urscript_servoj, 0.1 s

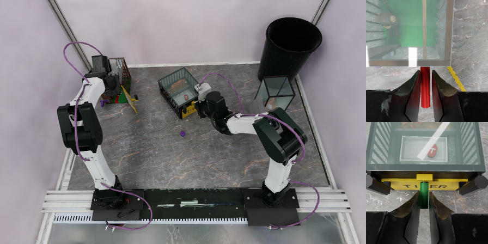R joints 35 106 52 30 2 1, 406 -29 95, 77 50 -40, 54 -84 0, 11. L joints 6 111 88 -31 2 2, 474 350 120, 58 3 -82, 6 -100 0, 14. Camera -176 1 949, 50 4 -86, 0 -100 -4
servoj([0.6048, 1.8542, 0.8990, 0.5249, 0.0315, 0.0121]) # right
rq_move(221) # right
servoj([0.0987, 1.9398, 1.5341, -0.5489, 0.0263, 0.0346]) # left
rq_move(213) # left

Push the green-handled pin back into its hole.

servoj([0.6063, 1.8641, 0.8974, 0.5480, 0.0340, 0.0098]) # right
rq_move(165) # right
servoj([0.1000, 1.9187, 1.4957, -0.5303, 0.0255, 0.0336]) # left
rq_move(255) # left
